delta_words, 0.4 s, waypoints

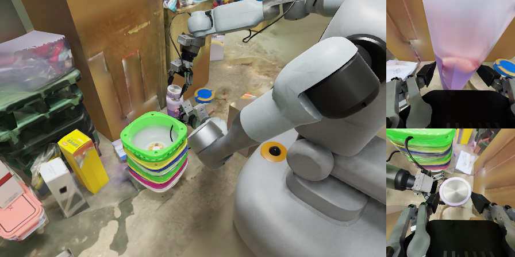R -79 794 929, -36 86 -36, -79 -7 60, 67. L -90 918 929, -60 38 71, 76 0 65, 85. Camera 1053, 0 74 67, 100 0 0

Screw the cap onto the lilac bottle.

R right 3 down 2 away 1 cw 2 tipright 1 close 6 L right 1 up 1 away 1 tipaway 0 close 20
